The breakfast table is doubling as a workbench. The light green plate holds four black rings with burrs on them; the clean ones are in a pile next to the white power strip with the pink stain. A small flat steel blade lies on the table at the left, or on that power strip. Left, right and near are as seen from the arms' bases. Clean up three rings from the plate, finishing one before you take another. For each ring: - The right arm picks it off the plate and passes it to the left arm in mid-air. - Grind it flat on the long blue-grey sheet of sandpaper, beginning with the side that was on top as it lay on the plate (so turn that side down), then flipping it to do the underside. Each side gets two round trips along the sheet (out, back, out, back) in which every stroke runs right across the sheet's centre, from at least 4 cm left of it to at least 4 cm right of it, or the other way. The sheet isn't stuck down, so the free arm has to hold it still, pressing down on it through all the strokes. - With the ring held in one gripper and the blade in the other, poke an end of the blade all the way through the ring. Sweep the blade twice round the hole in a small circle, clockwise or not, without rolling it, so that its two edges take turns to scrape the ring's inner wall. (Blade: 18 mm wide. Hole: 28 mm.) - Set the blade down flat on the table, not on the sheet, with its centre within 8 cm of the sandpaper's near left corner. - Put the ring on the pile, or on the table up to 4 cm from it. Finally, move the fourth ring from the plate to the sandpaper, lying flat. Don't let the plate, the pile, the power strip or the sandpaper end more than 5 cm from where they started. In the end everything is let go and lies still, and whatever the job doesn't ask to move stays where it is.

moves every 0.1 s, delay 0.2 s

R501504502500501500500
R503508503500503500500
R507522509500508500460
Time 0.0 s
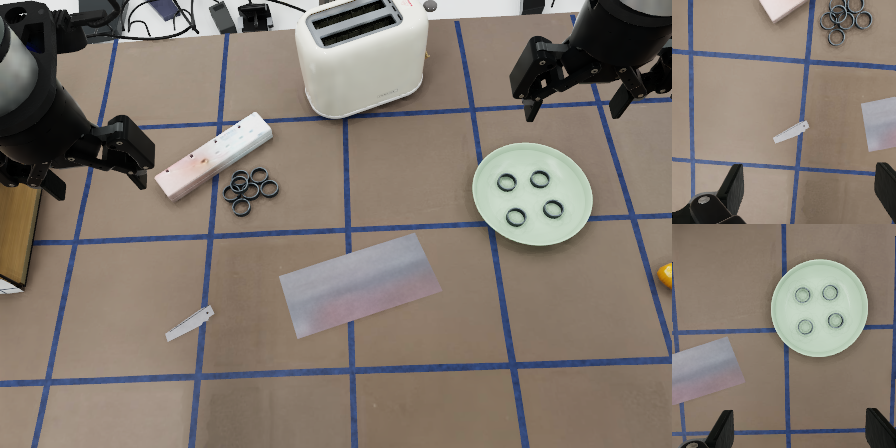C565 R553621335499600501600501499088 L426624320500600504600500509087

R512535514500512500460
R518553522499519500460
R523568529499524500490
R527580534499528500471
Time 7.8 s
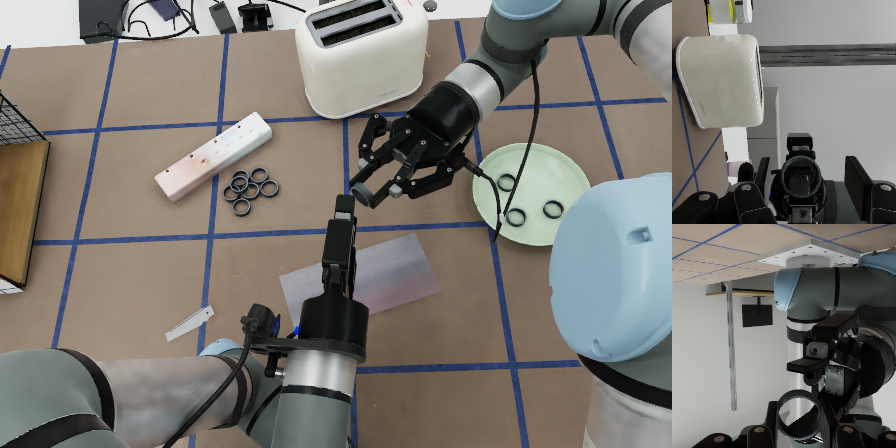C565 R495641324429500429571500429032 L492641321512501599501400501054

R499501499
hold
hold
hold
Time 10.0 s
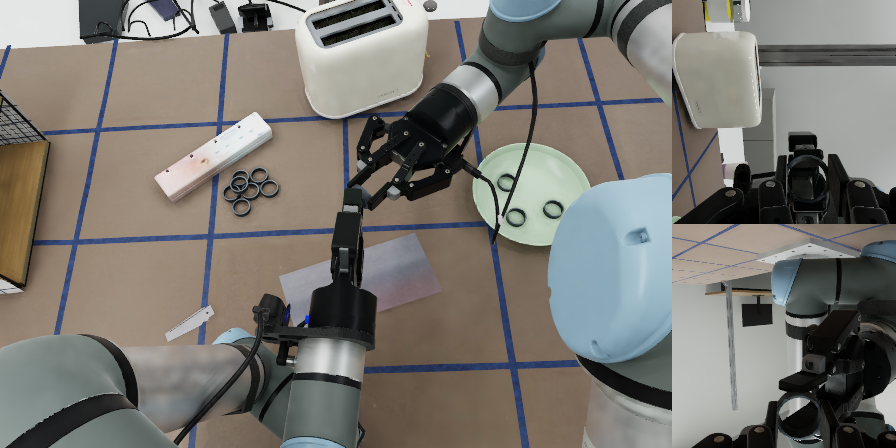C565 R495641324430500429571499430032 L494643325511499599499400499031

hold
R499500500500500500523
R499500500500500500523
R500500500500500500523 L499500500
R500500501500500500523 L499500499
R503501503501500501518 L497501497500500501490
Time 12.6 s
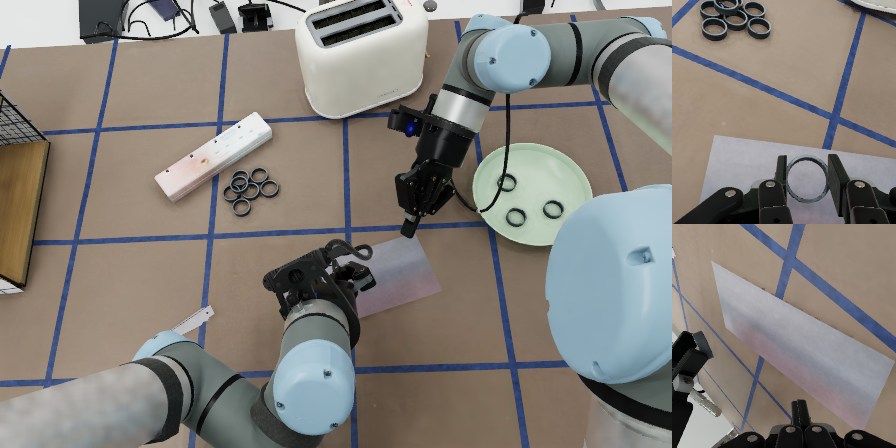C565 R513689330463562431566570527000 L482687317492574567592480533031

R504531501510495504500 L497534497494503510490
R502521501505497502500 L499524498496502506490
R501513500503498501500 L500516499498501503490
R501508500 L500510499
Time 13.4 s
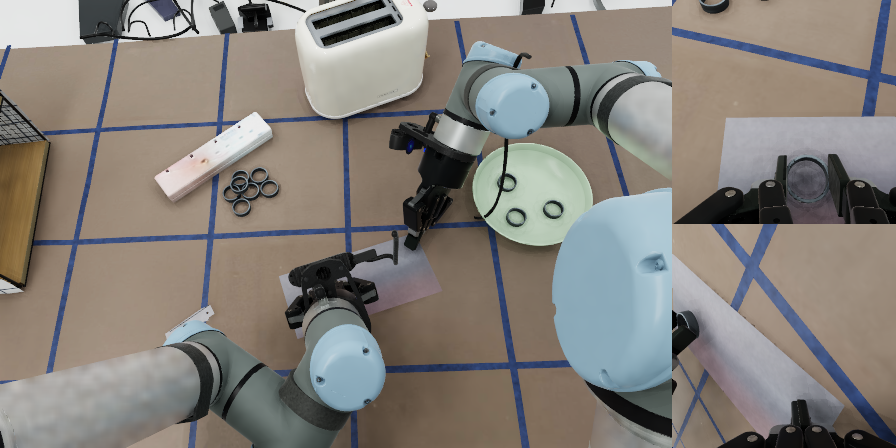C565 R515701331464571439557568546000 L480700315482579559596500529031

hold
hold
hold
hold
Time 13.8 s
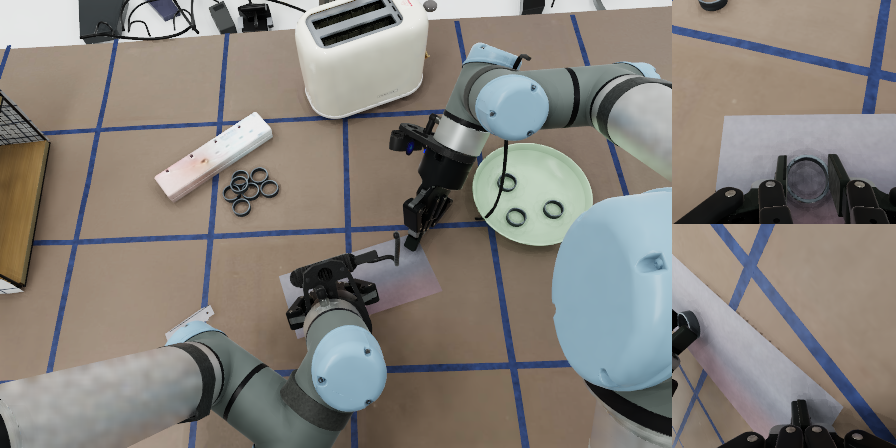C565 R515702331464571439557568546000 L480701315482579559596500529031

L499500500
R500501500 L499501500
hold
hold
hold
hold
hold
R500501500
hold
hold
hold
hold
L501501500
R500501500
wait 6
L500501500
hold
hold
hold
hold
hold
L499501500
hold
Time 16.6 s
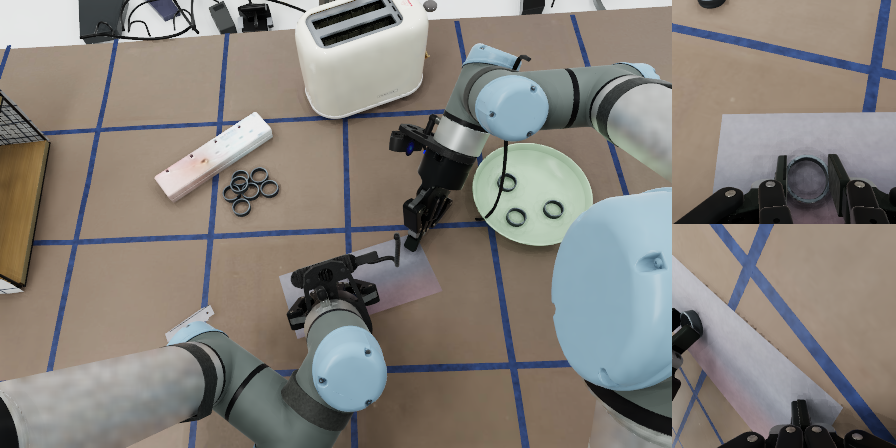C565 R515702331464571439557568546000 L481701315482579559596500529031

hold
hold
hold
hold
L500501499
L500502499
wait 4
L501501500
L503500500
L507500502
L510500503
L516499504
L521499505
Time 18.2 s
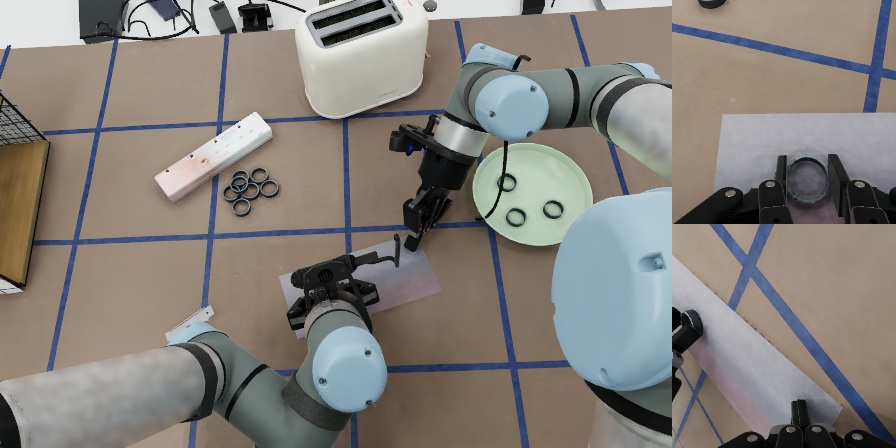C565 R515702331464571439557568546000 L481701316482579559596500529031

L524499506
L525499507
L525499507
L526499507
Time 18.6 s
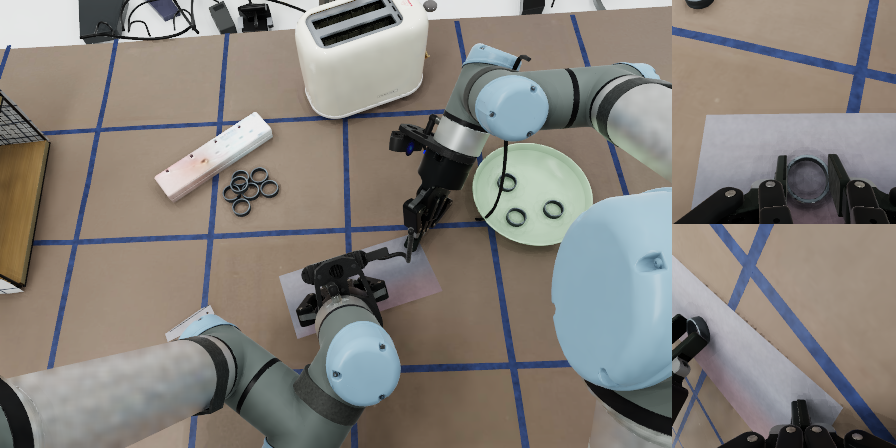C565 R515702331464571439557568546000 L484701317482579559596500529031

L525500507
L525500507
L525500507
L526500507
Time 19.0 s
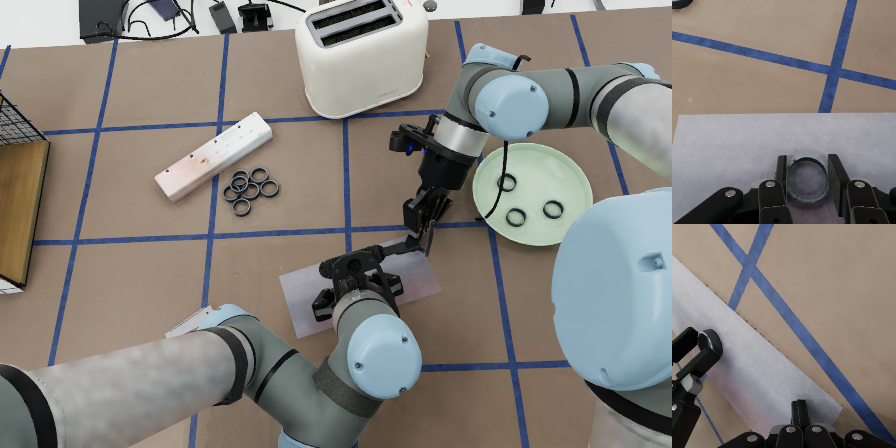C565 R515702331464571439557568546000 L490701318482579559596500529031

L526500507
L526500507
L526500507
L529500508
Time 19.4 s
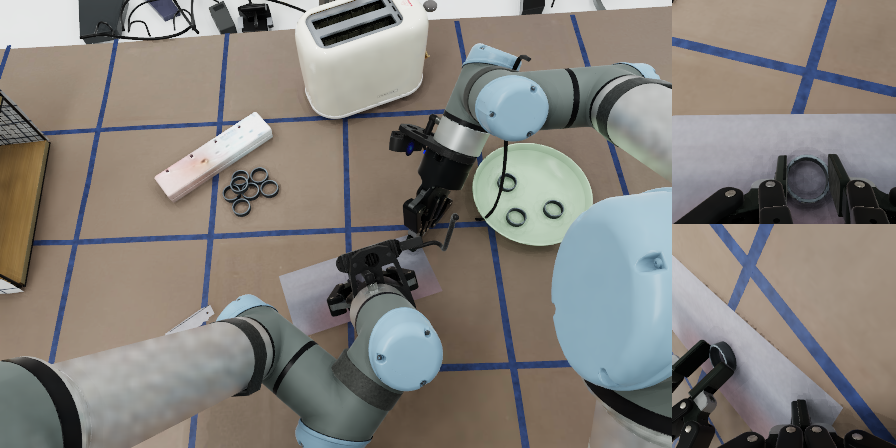C565 R515702331464571439557568546000 L495701320482579559596501529031

L528500507
L525500506
L520500504
L515500503
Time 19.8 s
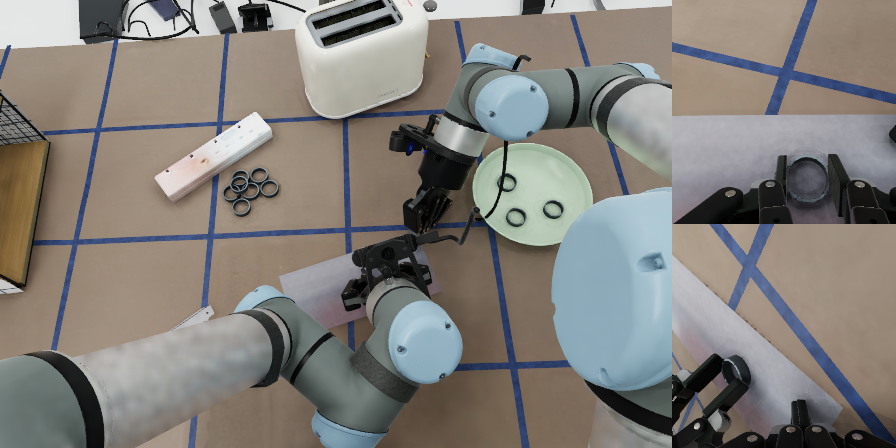C565 R515702331464571439557568546000 L501701322482579559596501529031

L509500501
L504499500
L499499498
L494499497
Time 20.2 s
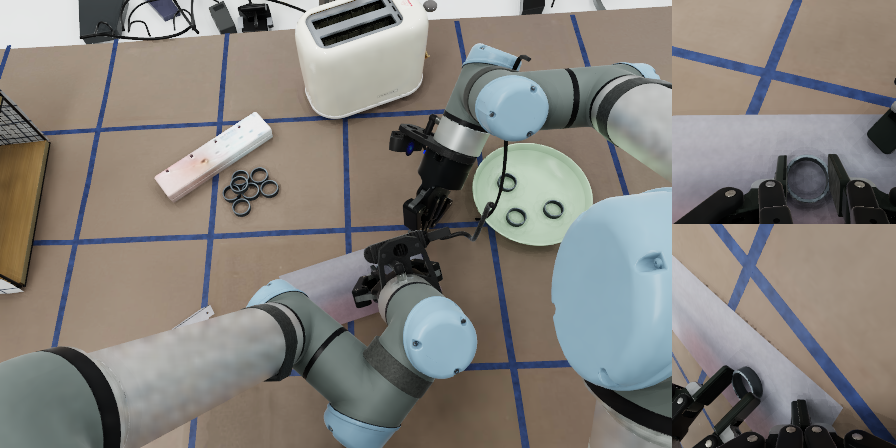C565 R515702331464571439557568546000 L504702323482579559596500529031

L488499495
L483499493
L479499493
L478499493
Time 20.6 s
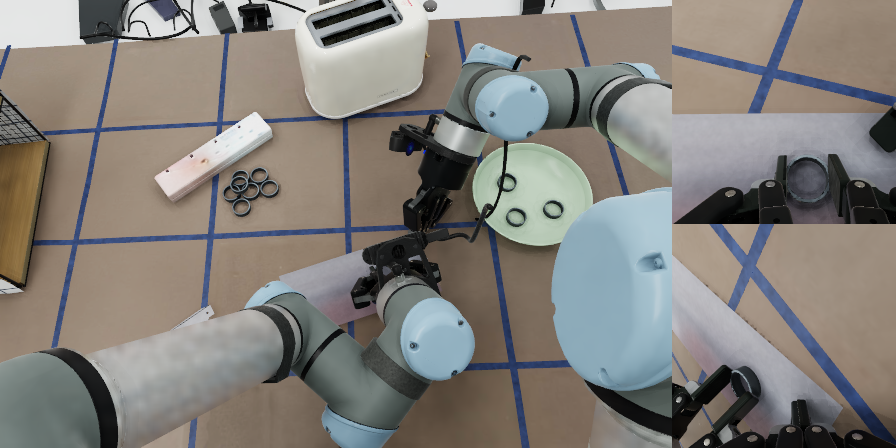C565 R515702331464571439557568546000 L503702322482579559596500529031

L477499493
L477499493
L477499493
L477499492
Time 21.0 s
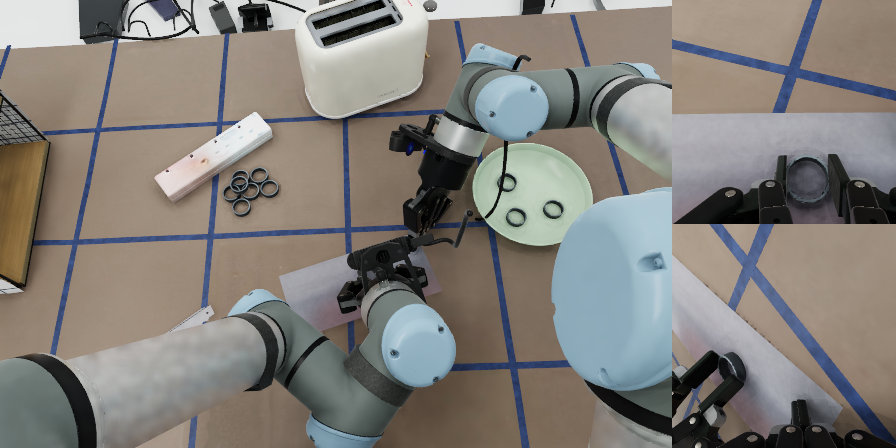C565 R515702331464571439557568546000 L498701321482579559596500529031

L477499492
L476499492
L476499492
L476499493
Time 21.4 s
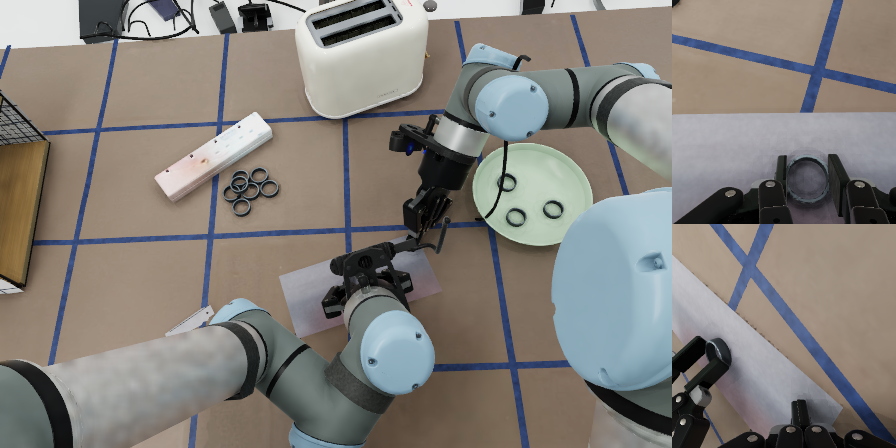C565 R515702331464571439557568546000 L492701319482579559596500529031

L476499493
L477499493
L479499493
L481499494
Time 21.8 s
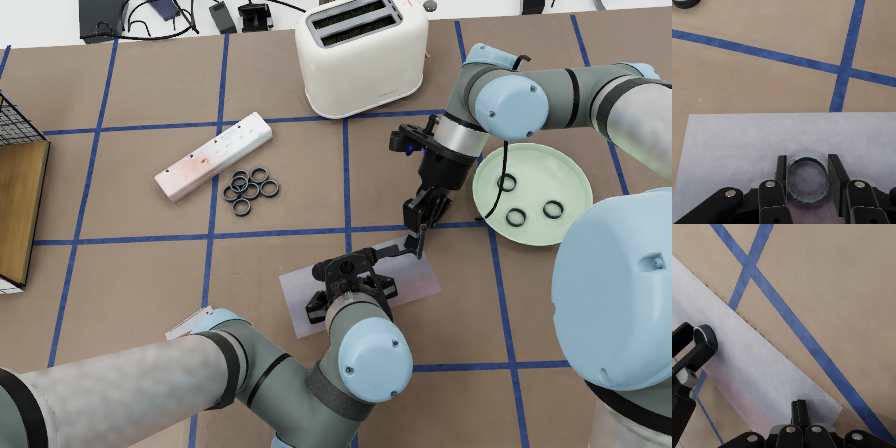C565 R515702331464571439557568546000 L487701317482579559596500529031

L485499495
L488499496
L493500498
L498500499
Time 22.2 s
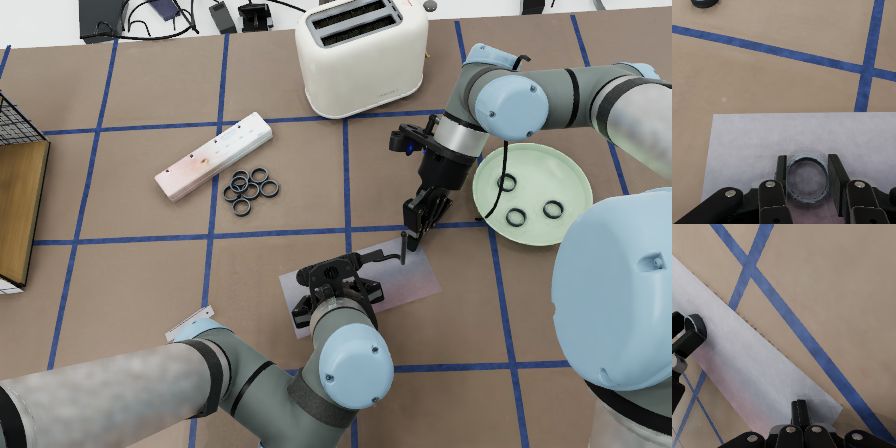C565 R515702331464571439557568546000 L481701316482579559596500529031

L504500501
L509500502
L514500504
L520500506
